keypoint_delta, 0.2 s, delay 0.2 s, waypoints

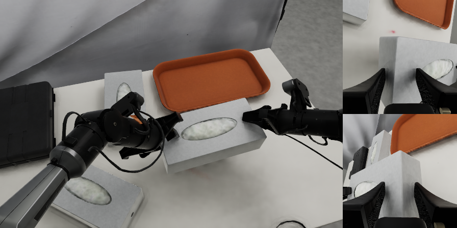R 207 576 403, -69 56 47, 70 69 21, 46. L -15 574 341, 46 81 37, 78 -56 27, 50. Camera 733, 0 81 59, 100 0 0

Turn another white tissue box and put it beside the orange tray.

R524549493502505496494500493 L535548506505503485510498491
